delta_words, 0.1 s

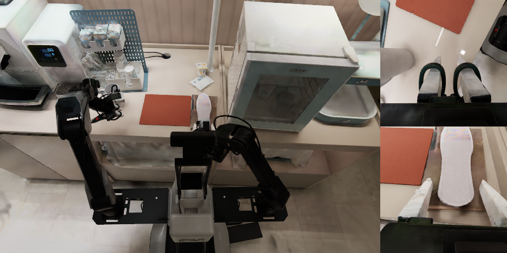R 75 929 562, 0 43 90, 100 -1 0, 74. L -329 844 585, 41 86 30, 37 15 -92, 28. Camera 966, 1 86 51, 100 -1 0

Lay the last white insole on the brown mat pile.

R right 2 down 2 near 1 open 2 L left 11 down 32 away 2 tipnear 7 cw 8 tipleft 1 close 18
